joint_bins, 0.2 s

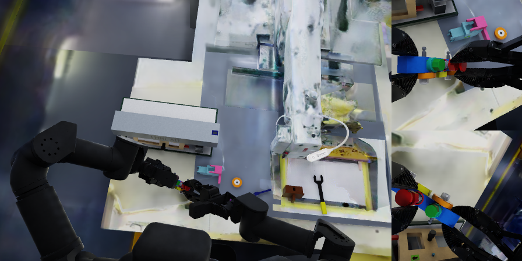R joints -33 -55 79 -126 5 26 11, 331 5 138, 37 69 -63, 83 7 55, 25. L joints -118 30 -148 -122 54 21 -9, 357 91 167, 8 -32 -95, -93 33 -18, 26. Camera 62 -41 1441, 37 2 -93, 9 -100 1

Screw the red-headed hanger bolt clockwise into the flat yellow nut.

152 135 91 126 49 148 107 49 128 128 128 128 128 128 128 0
